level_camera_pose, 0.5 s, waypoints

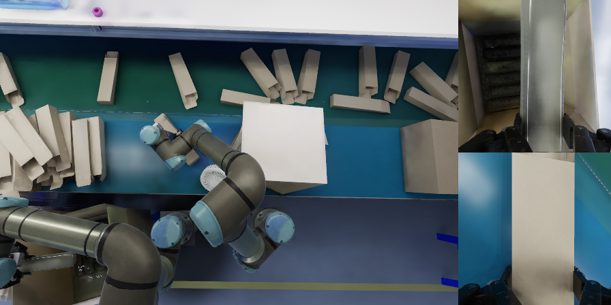R -226 1165 348, 16 96 21, 73 -26 64, 67. L -683 933 -177, 3 98 -22, 14 -22 -97, 48. Camera 1194, 3 97 25, 100 -3 0
R443791337516596521573474564067 L329733206503598478514478403048

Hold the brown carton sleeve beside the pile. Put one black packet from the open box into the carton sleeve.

L335736243492598480480479404033
